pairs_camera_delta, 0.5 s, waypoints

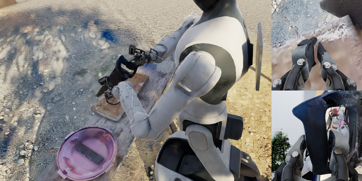R -48 -163 1042, -84 31 -44, -12 68 72, 41. L -189 28 1167, -50 11 86, 74 -45 49, 0. Camera 849, 0 -75 -66

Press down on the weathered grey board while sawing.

R: position x=-37 y=+24 z=+44 rotation rx=+0.4 ry=+0.7 rz=-0.5 grip=-41 | L: position x=+4 y=+16 z=+3 rotation rx=-1.7 ry=+0.7 rz=-1.3
